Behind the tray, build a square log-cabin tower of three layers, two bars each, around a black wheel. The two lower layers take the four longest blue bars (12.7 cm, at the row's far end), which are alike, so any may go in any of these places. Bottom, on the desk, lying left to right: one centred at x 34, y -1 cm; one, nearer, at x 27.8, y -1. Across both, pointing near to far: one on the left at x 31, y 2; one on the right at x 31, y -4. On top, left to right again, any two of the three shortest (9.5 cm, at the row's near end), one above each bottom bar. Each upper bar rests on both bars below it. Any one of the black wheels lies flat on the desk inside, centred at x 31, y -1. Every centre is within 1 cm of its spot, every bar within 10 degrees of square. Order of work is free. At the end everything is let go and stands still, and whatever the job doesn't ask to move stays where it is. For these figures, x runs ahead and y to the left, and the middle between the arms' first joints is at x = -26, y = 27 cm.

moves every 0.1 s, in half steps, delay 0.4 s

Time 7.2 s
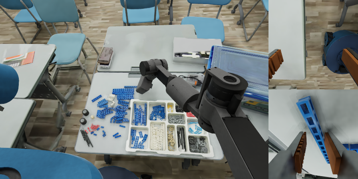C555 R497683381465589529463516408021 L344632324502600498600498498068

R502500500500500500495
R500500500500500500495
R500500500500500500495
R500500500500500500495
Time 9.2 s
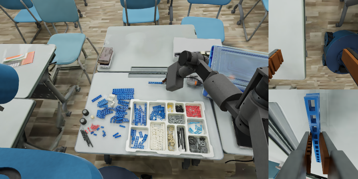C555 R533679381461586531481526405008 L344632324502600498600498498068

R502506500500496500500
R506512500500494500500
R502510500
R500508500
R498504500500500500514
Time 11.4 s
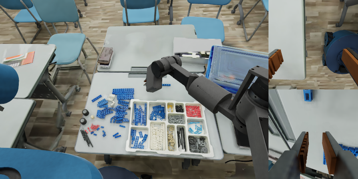C555 R503673378464587532491531405016 L344632324502600498600498498068

R474516496
R492514503
R498508502
hold
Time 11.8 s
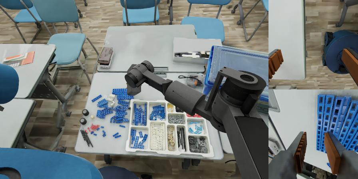C555 R481673375466588534497535406020 L344632324502600498600498498068

hold
hold
R499506512
R496512524
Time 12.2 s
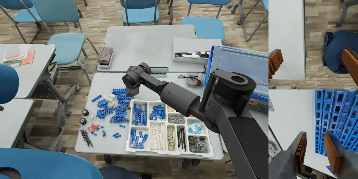C555 R479676375467588534497535406020 L344632324502600498600498498068

R492518525
R492524523
R493518511
R494510499
R512506501
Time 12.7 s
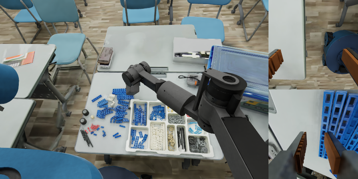C555 R479678379467588534498535407020 L344632324502600498600498498068

R526502504498500500500
R544502502496500498500
R554502500494500499500
R558502499494500500500
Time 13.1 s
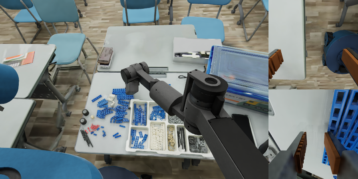C555 R478681381466588534498536407020 L344632324502600498600498498068

R558502499494500500500
R548502500
R536502499496502500500
R522492500
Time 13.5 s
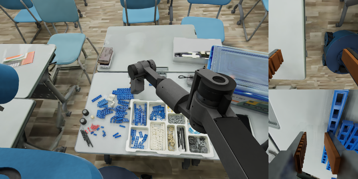C555 R487681381466589531498533405020 L344632324502600498600498498068

R506482500
R500488494492510505500
R495498488487520509500
R495502486485524509500
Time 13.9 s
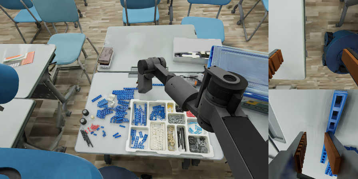C555 R496681381466589529498530405020 L344632324502600498600498498068

R493500485485522509500
R495500488489516509500
R497500492493512507500
R500500496496508502500
